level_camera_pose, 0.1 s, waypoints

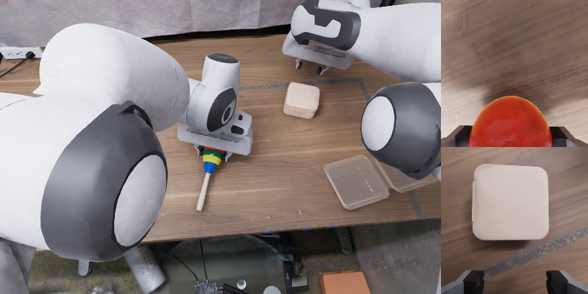R 284 643 640, -9 99 -3, -96 -8 25, 54. L -13 701 367, -8 94 -33, 97 0 -25, 56. Camera 736, 1 87 49, 100 -1 0
R571661410491599497404492525054 L497675342492594467597500475056

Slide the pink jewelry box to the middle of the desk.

R571675411491600497404492525055 L496660342492594466597500476049
